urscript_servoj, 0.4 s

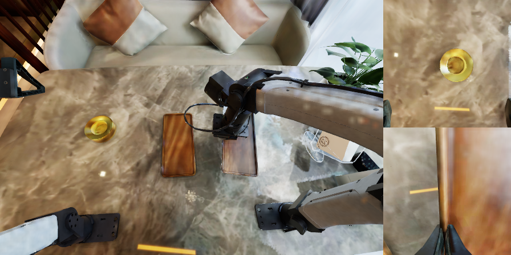R joints 36 99 70 -61 -1 45, 248 -129 66, 0 1 -100, -17 -99 -1, 6. L joints 13 78 98 -84 6 10, 279 352 291, 44 -2 -90, 0 -100 2, 98. Camera 53 5 544, 44 -5 -90, -5 -100 3
servoj([0.6235, 1.7355, 1.2296, -1.0612, -0.0116, 0.7928]) # right
rq_move(240) # right
servoj([0.2194, 1.3686, 1.7022, -1.4654, 0.1107, 0.1815]) # left
rq_move(0) # left

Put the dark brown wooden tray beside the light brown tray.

servoj([0.7562, 1.8691, 1.3578, -1.0691, -0.0051, 0.7886]) # right
rq_move(255) # right
